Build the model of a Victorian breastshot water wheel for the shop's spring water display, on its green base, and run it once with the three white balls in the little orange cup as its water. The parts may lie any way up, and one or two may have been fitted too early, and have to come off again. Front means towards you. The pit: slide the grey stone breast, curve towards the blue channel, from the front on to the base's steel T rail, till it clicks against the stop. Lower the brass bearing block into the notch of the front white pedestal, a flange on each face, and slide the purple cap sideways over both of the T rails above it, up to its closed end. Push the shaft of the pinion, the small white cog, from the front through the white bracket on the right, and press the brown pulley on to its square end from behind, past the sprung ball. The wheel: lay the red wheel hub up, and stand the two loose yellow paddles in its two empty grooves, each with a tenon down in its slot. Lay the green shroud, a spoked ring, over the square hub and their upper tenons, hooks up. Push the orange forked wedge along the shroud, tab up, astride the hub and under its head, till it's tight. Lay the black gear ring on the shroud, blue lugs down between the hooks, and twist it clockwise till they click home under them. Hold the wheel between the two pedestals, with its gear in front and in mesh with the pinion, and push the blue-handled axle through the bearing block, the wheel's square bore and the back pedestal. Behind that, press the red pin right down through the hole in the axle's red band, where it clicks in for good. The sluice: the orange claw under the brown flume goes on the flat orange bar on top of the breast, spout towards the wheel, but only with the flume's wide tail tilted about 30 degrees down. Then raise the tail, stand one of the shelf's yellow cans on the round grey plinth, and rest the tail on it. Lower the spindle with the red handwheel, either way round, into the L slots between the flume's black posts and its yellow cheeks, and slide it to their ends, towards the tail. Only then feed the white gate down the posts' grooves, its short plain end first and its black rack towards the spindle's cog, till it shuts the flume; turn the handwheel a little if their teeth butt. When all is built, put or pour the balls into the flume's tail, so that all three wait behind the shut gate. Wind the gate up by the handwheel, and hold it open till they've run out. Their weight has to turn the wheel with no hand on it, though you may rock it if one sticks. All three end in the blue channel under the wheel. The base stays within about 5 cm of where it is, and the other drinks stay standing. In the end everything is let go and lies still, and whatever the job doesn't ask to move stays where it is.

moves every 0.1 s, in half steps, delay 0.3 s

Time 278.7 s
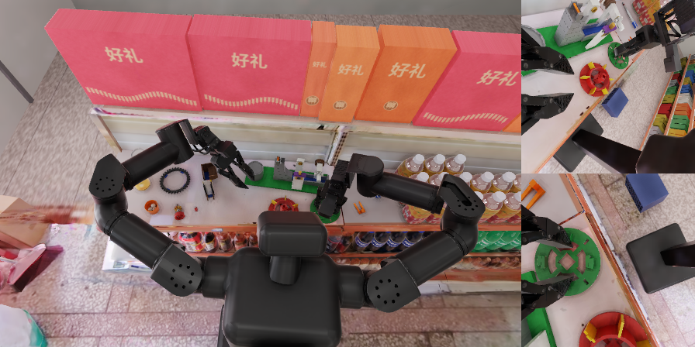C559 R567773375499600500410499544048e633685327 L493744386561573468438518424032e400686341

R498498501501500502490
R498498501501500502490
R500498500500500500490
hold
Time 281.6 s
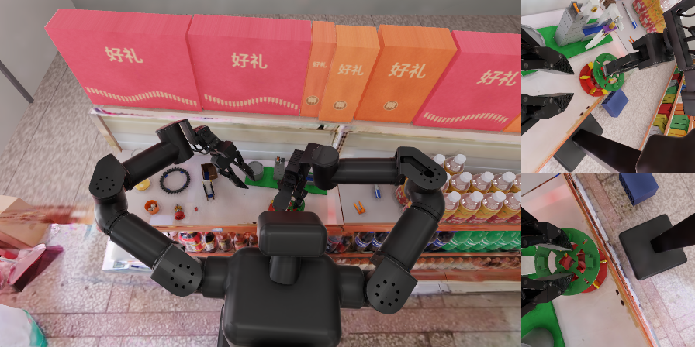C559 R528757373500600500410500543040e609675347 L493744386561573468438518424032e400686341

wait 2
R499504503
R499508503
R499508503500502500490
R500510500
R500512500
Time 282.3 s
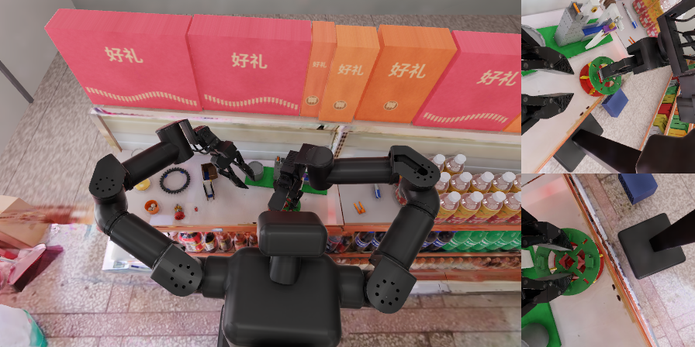C559 R526758373499600500410500543040e606676349 L493744386561573468438518424032e400686341

R501512502500502500490
R503512501
R502510499
R502512499
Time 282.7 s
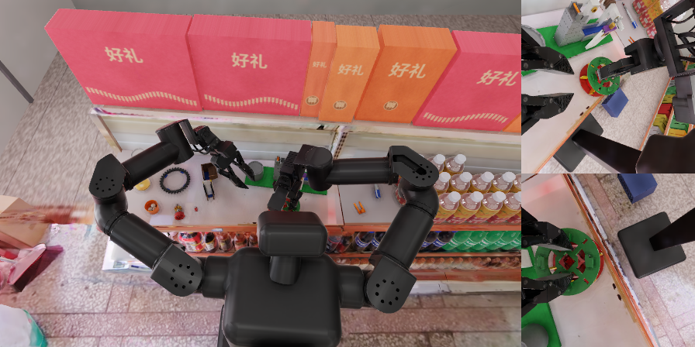C559 R525759373499600500410499544040e606677349 L493744386561573468438518424032e400686341

R502512499
R502508499
R502508499
R502510499
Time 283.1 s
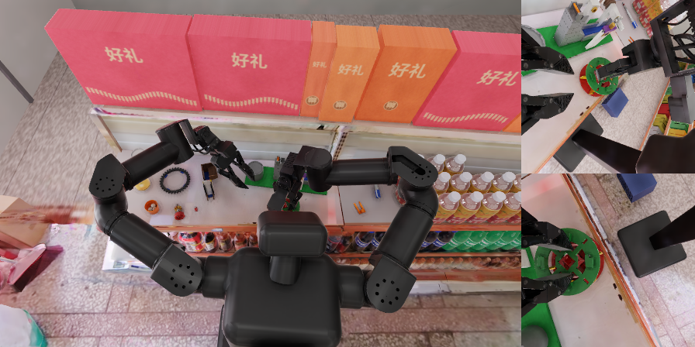C559 R525761373499600500411499545040e606677350 L493744386561573468438518424032e400686341

R502512499
R502512499
R502510499
R502510499
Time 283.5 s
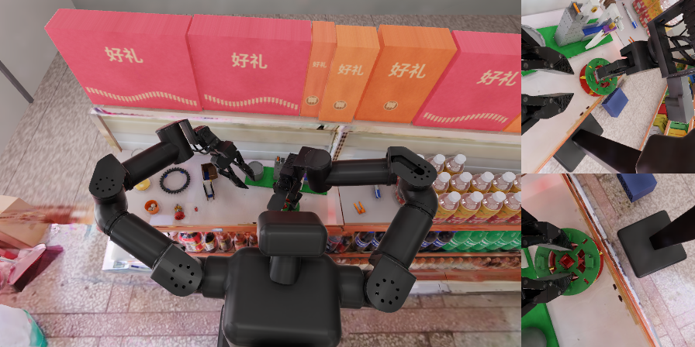C559 R525762373499600500411499545040e606678350 L493744386561573468438518424032e400686341

R502510499
R502510499
R502512499
R502508499
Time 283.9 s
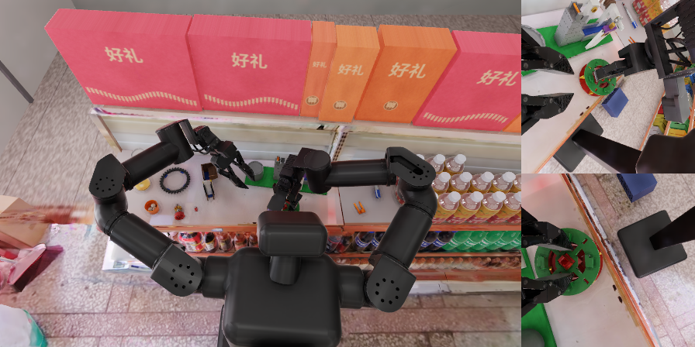C559 R525764373499600500411499545040e606678350 L493744386561573468438518424032e400686341

R502508499
R500510500
R502512499
R502512499
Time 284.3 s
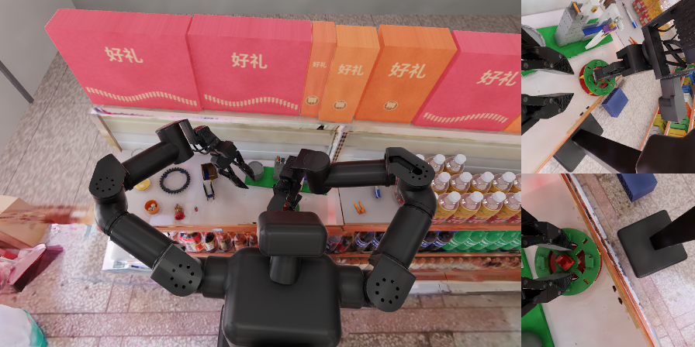C559 R525765373499600500411499545040e606679350 L493744386561573468438518424032e400686341

R502510499
R500500500
hold
hold
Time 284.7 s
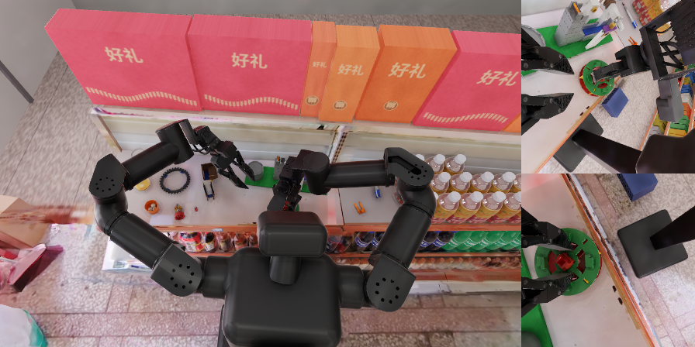C559 R525766373499600500411499545040e606679350 L493744386561573468438518424032e400686341

hold
hold
R500502500500500500514
R500502500500500500508
R500500500500500500506
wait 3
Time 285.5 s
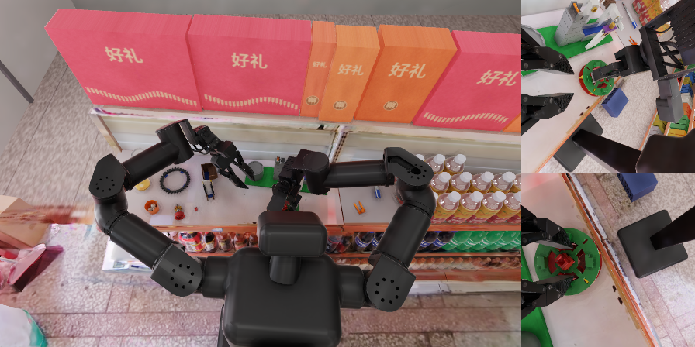C559 R525766373499600500411499545047e605679350 L493744386561573468438518424032e400686341

R502466499500500500479
R502430499500500500479
R497444507504500502485
R497478507504500502494
hold
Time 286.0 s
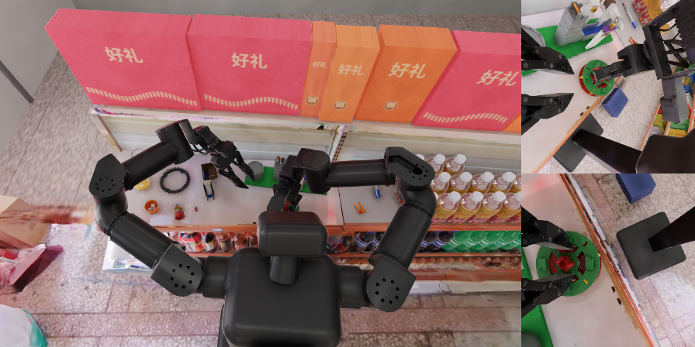C559 R526762372500600499411500545037e606678350 L493744386561573468438518424032e400686341

hold
hold
hold
R502500499e500498500
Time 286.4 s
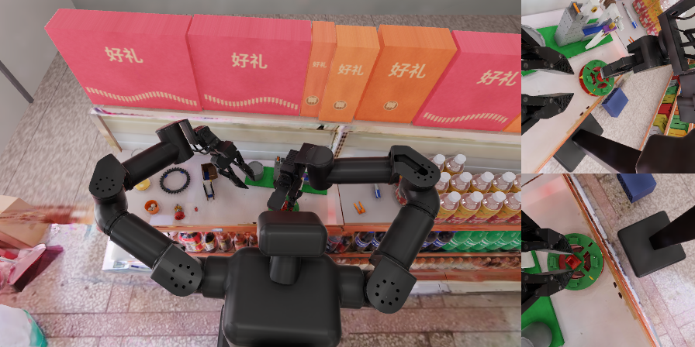C559 R525757373499600500411499545027e607675349 L493744386561573468438518424032e400686341

R503498498497508502500e502490496
R508498497495516503500e505480492
R514496500495524503500e506470487
R522494501493532504500e510462482
R532494506495540503500e511456476
R541492509496544500500e512452471
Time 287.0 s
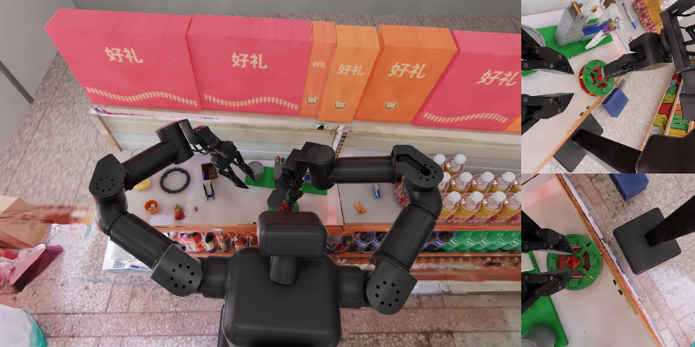C559 R526757372496600498415498552027e607673347 L493744386561573468438518424032e400686341

R550490511497548499500e512450466
R559490515499552498500e514448463
R569490516501554497500e515450460
R577488513503554493500e516454457
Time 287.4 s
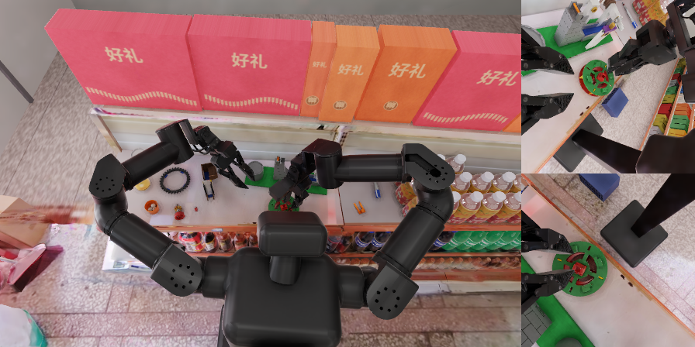C559 R531755373492599494435499576027e610664342 L493744386561573468438518424032e400686341

R582488507504552491500e514458455
R580488499502548492500e513462456
R578488493502544492500e514466458
R572490490502538492500e511472462
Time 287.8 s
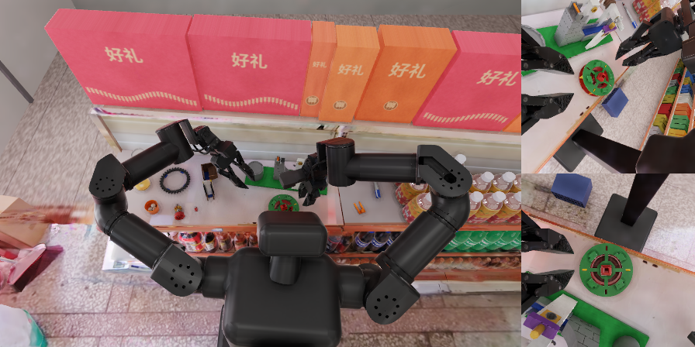C559 R545754374492600498469500595027e613655335 L493744386561573468438518424032e400686341

R561492488502530492500e509478469
R547494489500522493500e507484477
R528496492500514496500e503492486
R511498498501506497500e501496494
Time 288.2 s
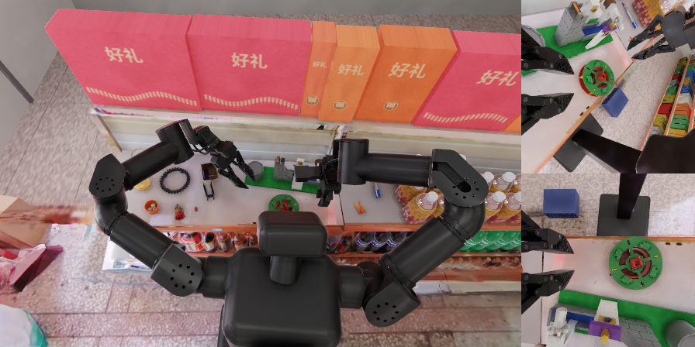C559 R560752373497600500499500600027e615648327 L493744386561573468438518424032e400686341

hold
hold
hold
hold
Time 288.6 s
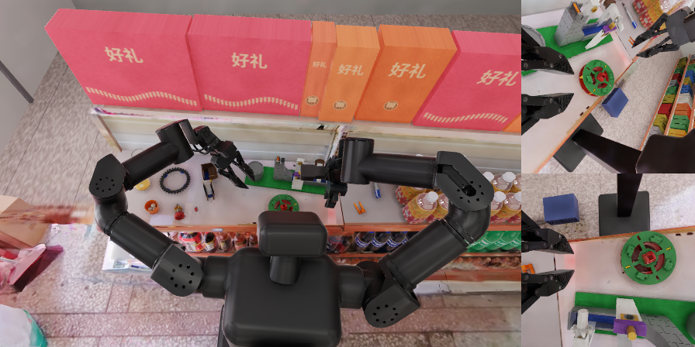C559 R564751371500600501508499600027e616647324 L493744386561573468438518424032e400686341

R503502501501504502500e505502497
R510506508500512504500e511506495
R520510516503524508500e516510492
R534514524505538508500e521514489
R548518527505548508500e526516486
R558520528505554508500e530520484
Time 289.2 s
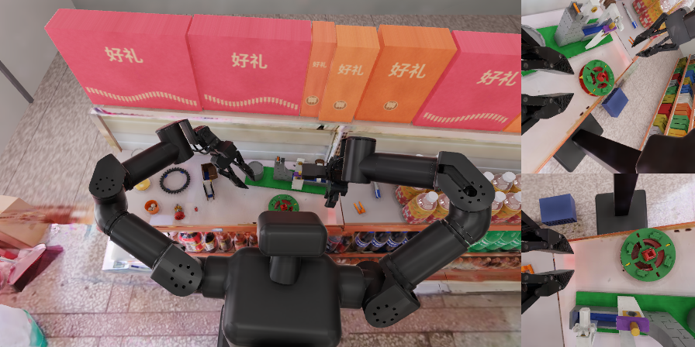C559 R565751372498600502514499599027e617647324 L493744386561573468438518424032e400686341

R569522520504560507500e533524481
R578524512500562504500e534526479
R585526503498562501500e534528479
R585528492494560499500e532528480
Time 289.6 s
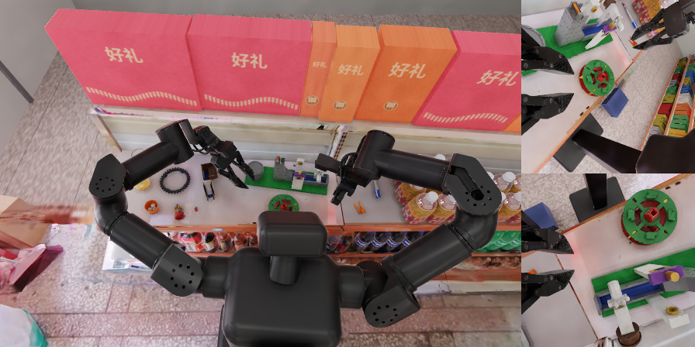C559 R574755377493599508548497588027e622651321 L493744386561573468438518424032e400686341

R580526480492556498500e529528479
R572524476492550498500e527526478
R563520472491542496500e523524481
R551516472489534498500e518520484
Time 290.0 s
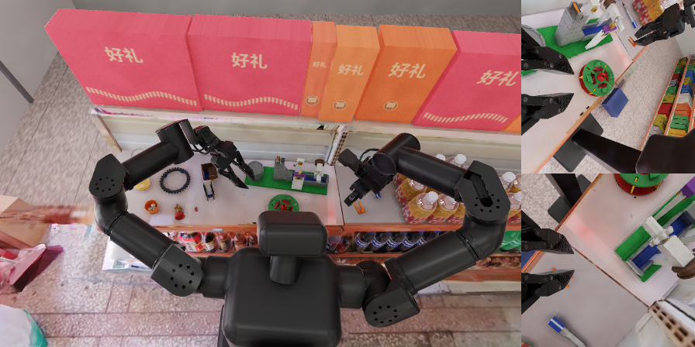C559 R590760377497600508581498559027e628656317 L493744386561573468438518424032e400686341

R536512478492524498500e514516489
R524510485494516499500e509510492
R510506494498506501500e504504495
R506502498
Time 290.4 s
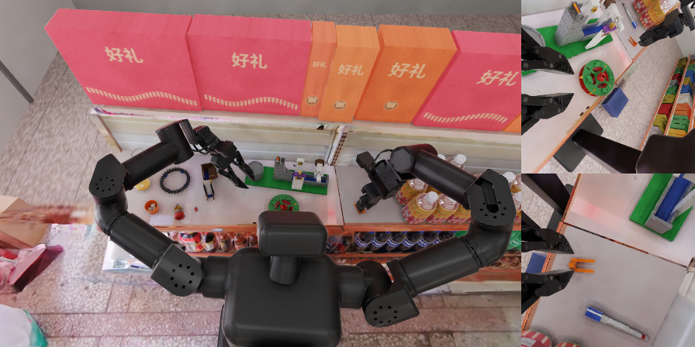C559 R601764371500600502594499535027e633660314 L493744386561573468438518424032e400686341

hold
hold
hold
hold
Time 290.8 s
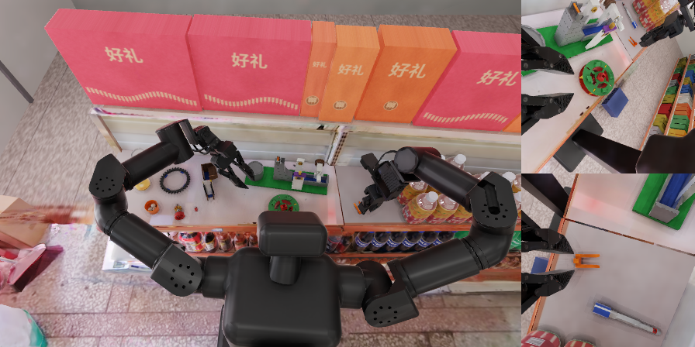C559 R603764370500600500595500531027e634661313 L493744386561573468438518424032e400686341

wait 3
R500506500
R499510498
R498514497
R499512498499502498500
R501512497
R500510496
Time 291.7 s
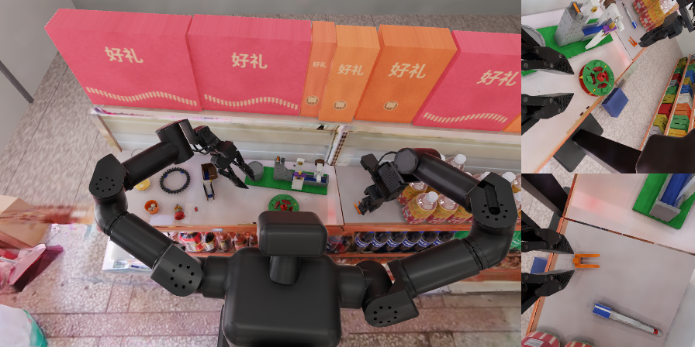C559 R603766370500600501595500531027e634662313 L493744386561573468438518424032e400686341

R501510497
R499510498
R499510498
R501510497
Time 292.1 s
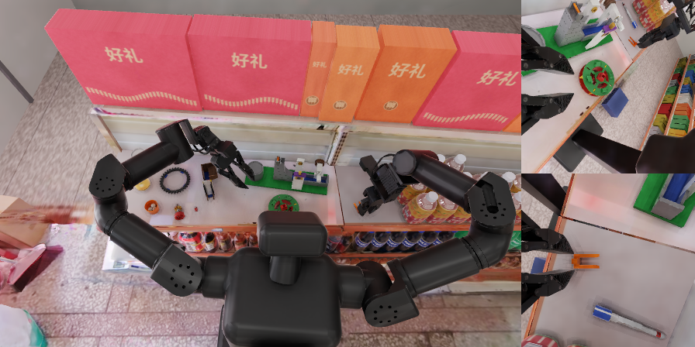C559 R603768370501600500595499530027e634662313 L493744386561573468438518424032e400686341

R501510497498502501500
R499510498
R499510498
R499510498
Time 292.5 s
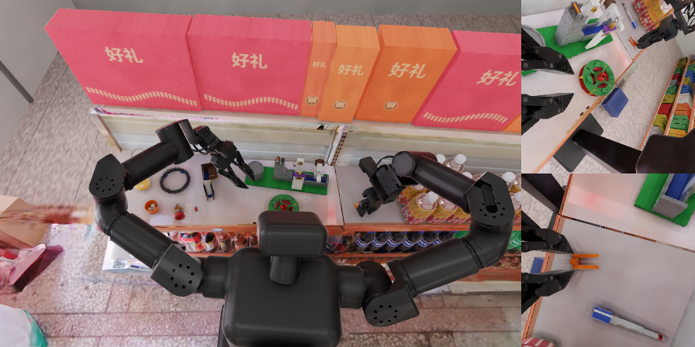C559 R603769369501600500595499530027e634663314 L493744386561573468438518424032e400686341

R502508499
R502504499500500500473
R499502498500502500473
R499502498500500500482
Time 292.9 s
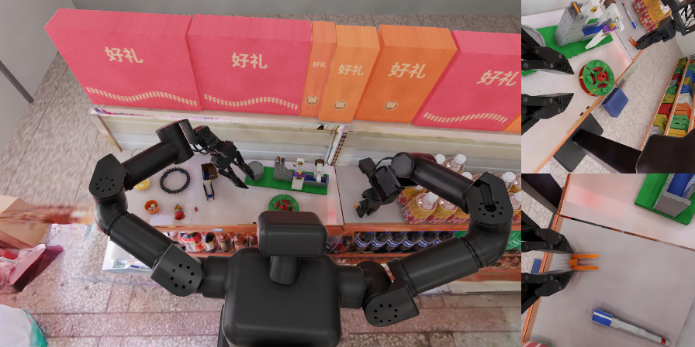C559 R603771369500600500596500529027e634664314 L493744386561573468438518424032e400686341

R500502496500500500491
R500502496500500500491
R500502496498500501491
hold
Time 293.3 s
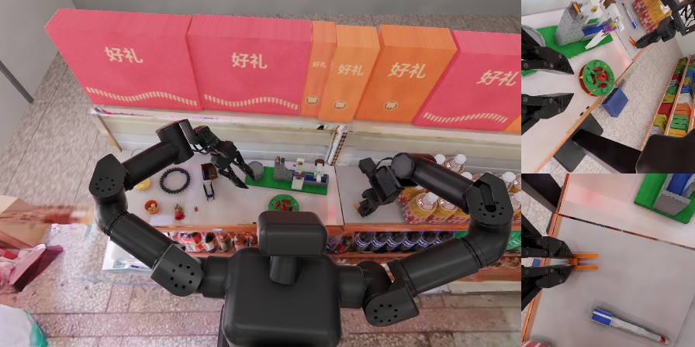C559 R603771370500600501596499529009e634664314 L493744386561573468438518424032e400686341

hold
hold
hold
hold
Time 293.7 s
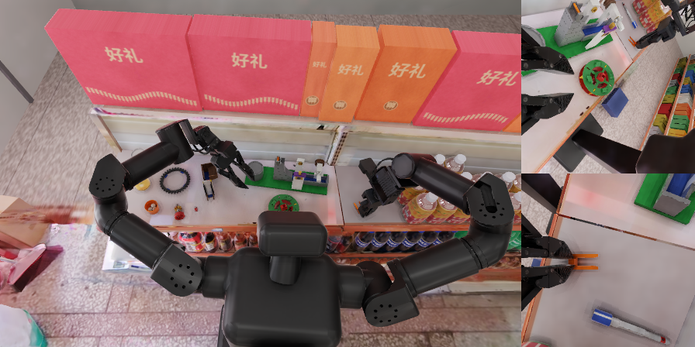C559 R603771369500600501596500529009e635664314 L493744386561573468438518424032e400686341

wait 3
R501480497
R501458497
R503466508
R503488508
hold
hold
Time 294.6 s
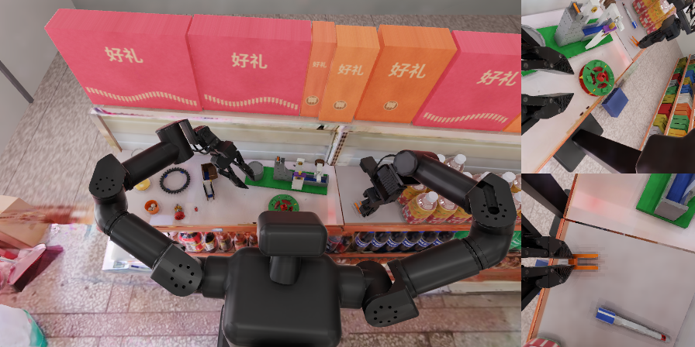C559 R603767368500600499596501529009e634663313 L493744386561573468438518424032e400686341

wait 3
L504502500499498498500e499500498
L512504497497492495500e494502494
L522508491495484492500e489502486
L532512487493478488500e483502477
L536516482490472485500e480502472
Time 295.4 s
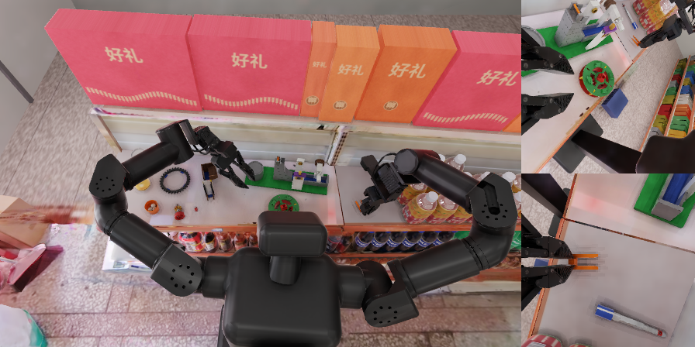C559 R603766369500600500596500529009e634662313 L494744386562572469439519423032e400686341

L536520482490466485500e476504466
L532524480489462486500e474506462
L530524476487460487500e474508459
L526528474486458490500e474510459
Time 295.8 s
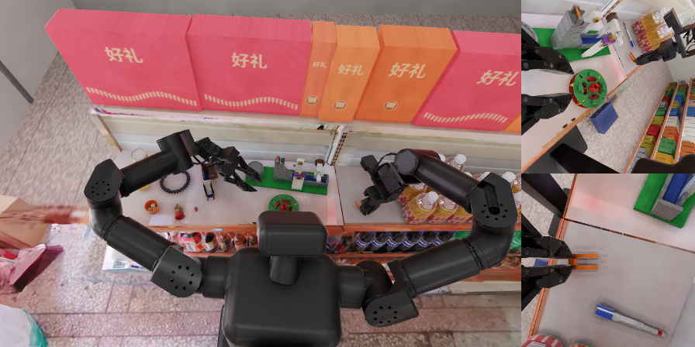C559 R603766369500600500596500529009e634662313 L501747384574564478457520412032e397687336

L521528470486460490500e476512458
L515530467487462491500e480514461
L509528466488466496500e481514462
L506524465489472498500e484514467
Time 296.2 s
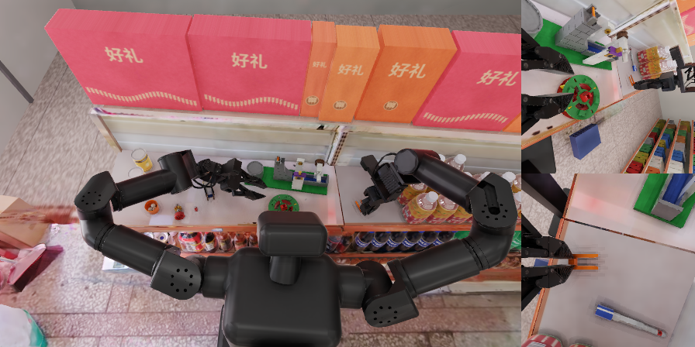C559 R603766369500600500596500529009e634662313 L507752381583556498488515402032e392688329

L505518471492476498500e488512474
L503514475493482500500e492508479
L503506482494490499500e494506487
L502502492e498502494
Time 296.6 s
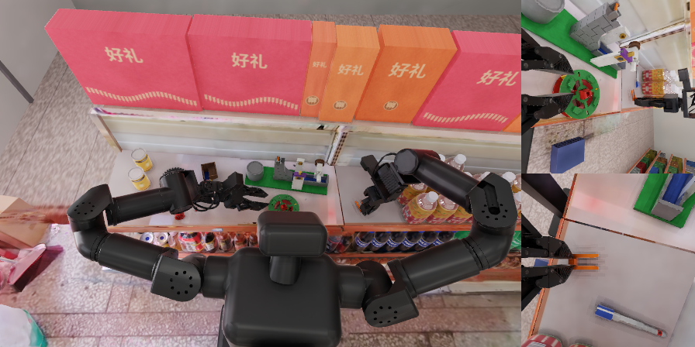C559 R603766369500600500596500529009e634662313 L509758375583554515513507401032e389691322

hold
hold
hold
hold
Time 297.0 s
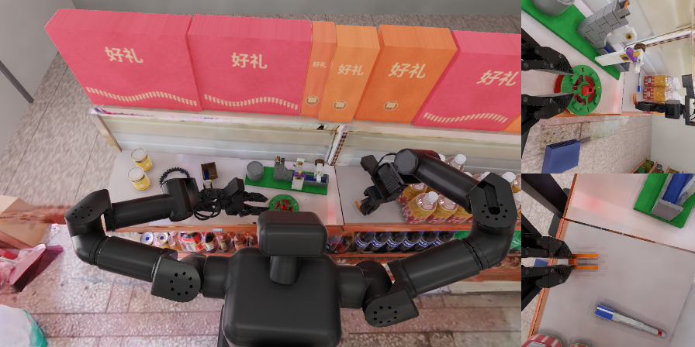C559 R603766369500600500596500529009e634662313 L509760373582554519519505402032e388692319

L503504493498494501500e499502498
L505514482494482502500e497510492
L506524465490476504500e495516489
L504522462490482504500e496512490
L503510475494494502500e500506496
L500504493
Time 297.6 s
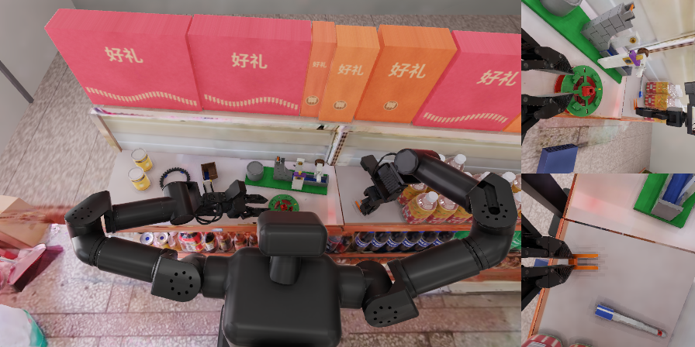C559 R603766369500600500596500529009e634662313 L509762371579556525529503404032e387693319

hold
hold
hold
L502502499500500500519
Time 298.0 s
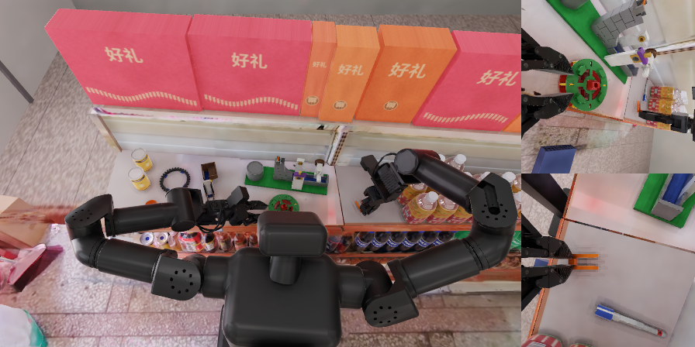C559 R603766369500600500596500529009e634662313 L510764367577557528534500406032e387694318

L503504501500500500519
L504506500500500500514
L503508501501502502505
L504508500
L503508501
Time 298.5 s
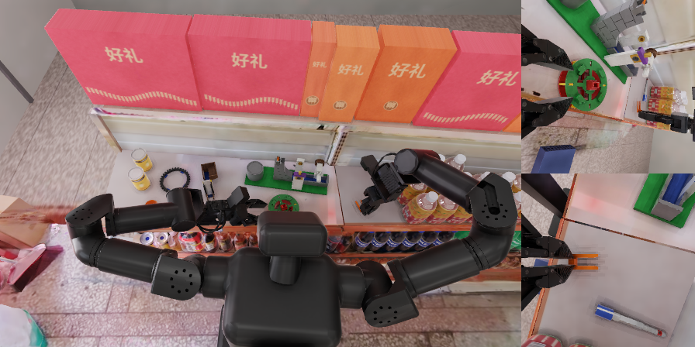C559 R603766369500600500596500529009e634662313 L510764368577557528534500406048e387694319

L503508501
L503508501
L503506501
L503506501
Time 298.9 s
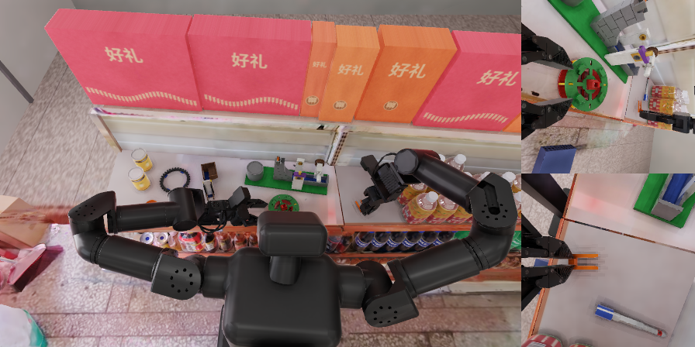C559 R603766369500600500596500529009e634662313 L511765368577557527533500406050e388694321

L503506501
L503506501
L502504499
hold
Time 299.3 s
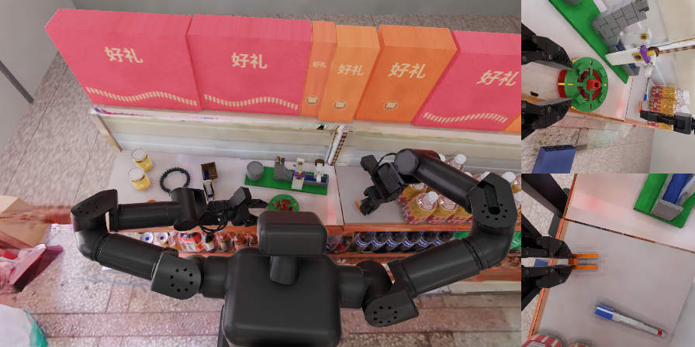C559 R603766369500600500596500529009e634662313 L512766368577557527533500406050e389693322

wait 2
R495498503502498499491e497496502
R484496512504488500491e491490508
R471496521507476500491e484482515
R453494527508466502491e476478522
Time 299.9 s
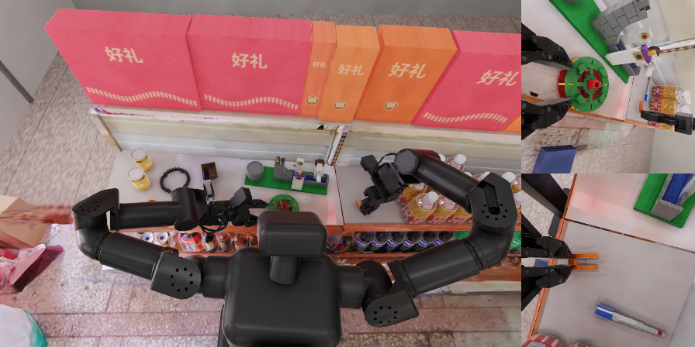C559 R603766369500600500596500529009e634662313 L512767368577558527533500406050e389693323

R438492525508456502491e470474528
R427492523506448501491e465472531
R420492512503444501491e461472532
R419494499501444502491e462474529
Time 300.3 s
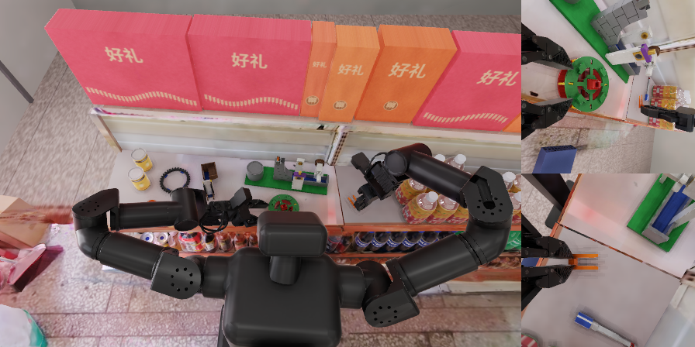C559 R596765374499600506588498547009e630658316 L512767368577558527533501406050e389693323

R426496488498446501491e464476525
R439496482494452499491e467482523
R452498480494462499491e472488520
R471500488497478499491e484492512
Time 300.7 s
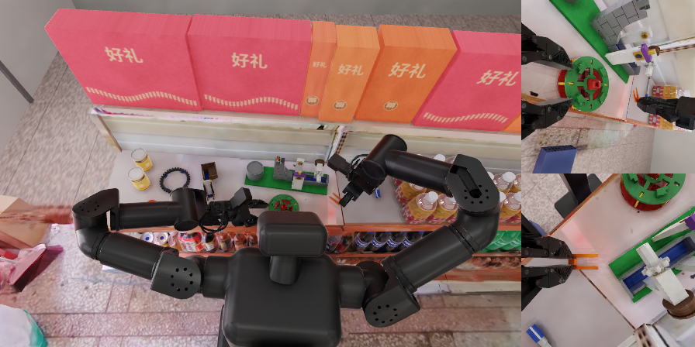C559 R581763377495600507563498577009e623652322 L512767368577558527533501406050e389693323

R490502492499492498491e493498507
R496502498
hold
hold
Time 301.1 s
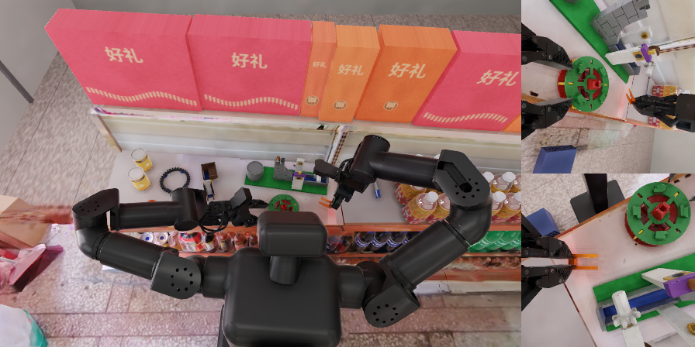C559 R573762374494600503545500590009e618650325 L512767368577558527533501406050e389693323

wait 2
R493498504500494500491e495498503
R471494521503480501491e481494514
R440490536506460501491e462488526
R414486536506444501491e447484536
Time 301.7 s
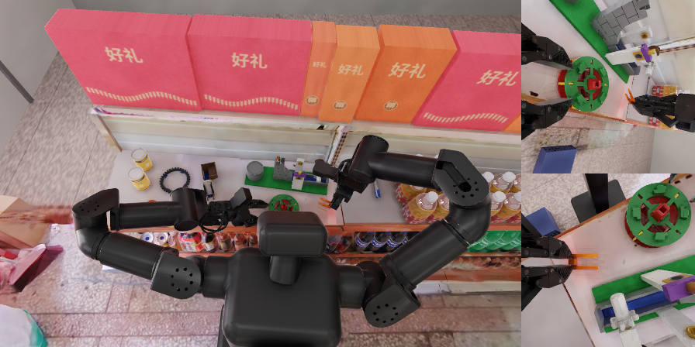C559 R572763374495600503543500590009e617649326 L512767368577558527533501406050e389693323

R401488522503434498491e437486539
R400492506500432493491e433490540
R411496490496434490491e437494535
R430500483495446492491e449496528
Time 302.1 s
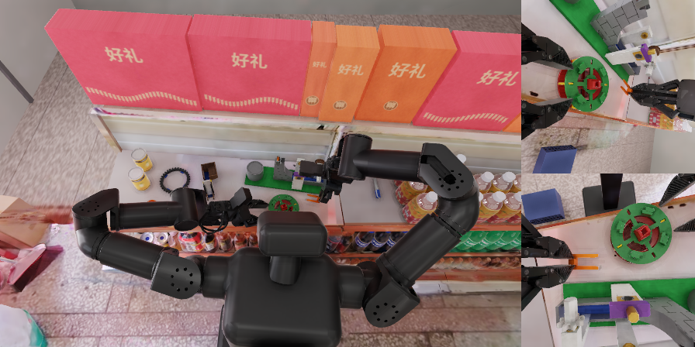C559 R559760380493600504512497599009e610647331 L512767368577558527533501406050e389693323

R460502485497468495491e469498515
R484502493499486498491e487500506
hold
hold
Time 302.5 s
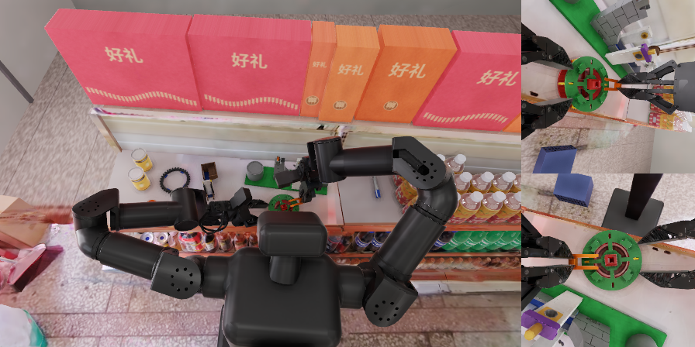C559 R543759378498600500470499595009e598646337 L512767368577558527533501406050e389693323

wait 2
R501504502
R502506503501500497491
R502508503
R502508503502502496491
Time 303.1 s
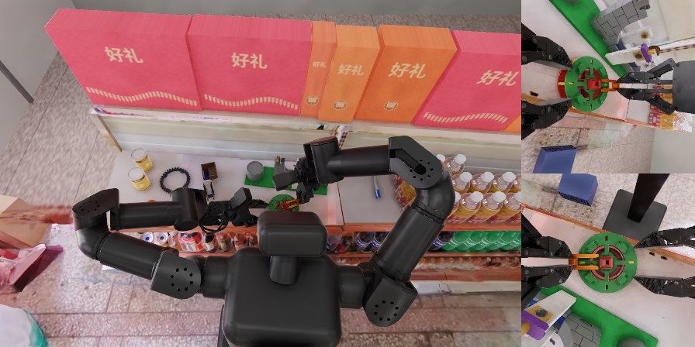C559 R542760378498600500466500594009e597646338 L512767368577558527533501406050e389693323

R502508503
R502508503501500497491
R501508502
R502508503
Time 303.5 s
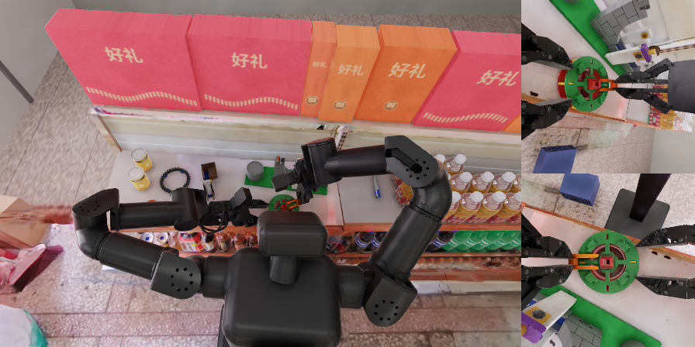C559 R542761378501600501466500594009e595646338 L512767368577558527533501406050e389693323

R501508502
R502506503
R502508503e508514509
R500500500
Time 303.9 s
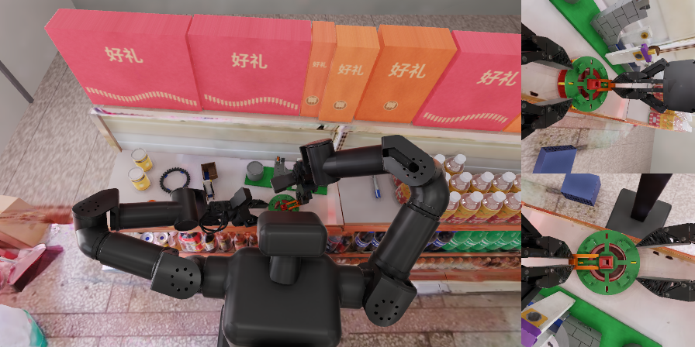C559 R542763378501600501466500594009e595647339 L512767368577558527533501406050e389693323

R500500500
hold
hold
hold
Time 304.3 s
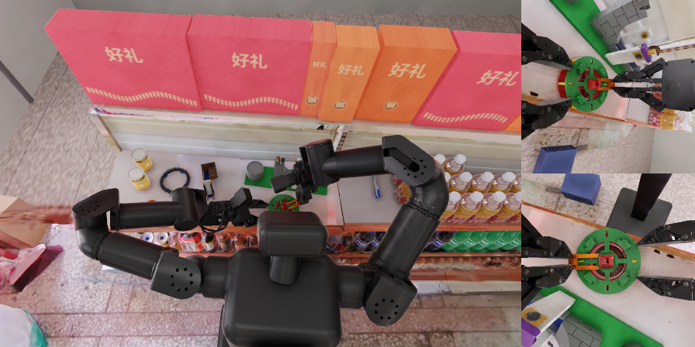C559 R542763379502600501466499594009e595648340 L512767368577558527533501406050e389693323

hold
R501500497
R498500497
R493500497
R491500496
R490500495
R493500497
R493500497
R491500496
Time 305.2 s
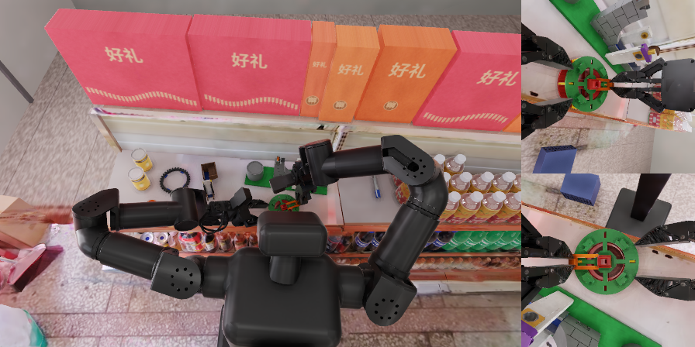C559 R541763378502600501467500594009e595648340 L512767368577558527533501406050e389693323

R490500495e500510507
R491500496e503512508
R492500495
R491500496
